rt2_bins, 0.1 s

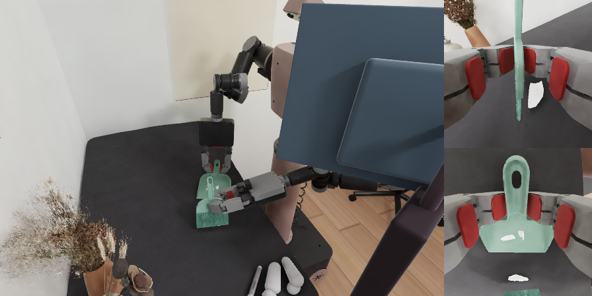R 351 -42 29, 4 7 -100, -90 43 0, 23. L 459 198 99, 95 -16 -26, -25 -90 -36, 11. Camera 639 814 784, -28 -78 -56, -94 34 0

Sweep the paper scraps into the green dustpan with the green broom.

0 128 128 128 128 128 128 201 129 129 126 128 128 128 230
